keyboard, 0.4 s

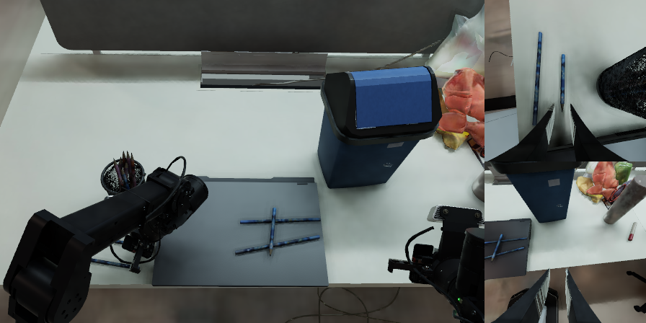R 333 655 275, 9 72 69, 99 0 -12, 24. L -208 827 369, -56 83 9, 16 0 99, 24. Camera 856, 2 82 57, 100 -3 0

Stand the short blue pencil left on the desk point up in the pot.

R> d9 r1 s4 k1 e2 L> f1
